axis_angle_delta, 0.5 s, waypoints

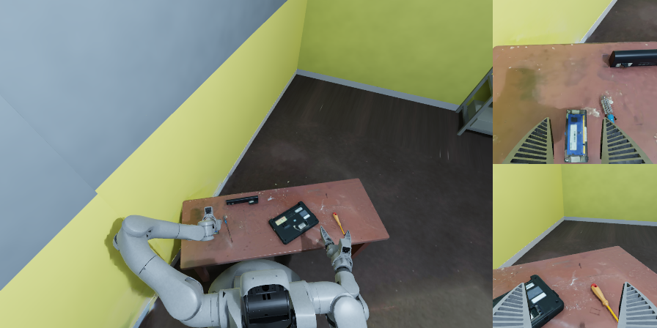R 332 -416 218, 89 -24 -40, -27 -96 -1, 119. L 510 210 82, 52 1 -86, 1 -100 0, 66. Camera -111 44 1382, 62 -4 -78, -10 -100 -2

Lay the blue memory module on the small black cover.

done
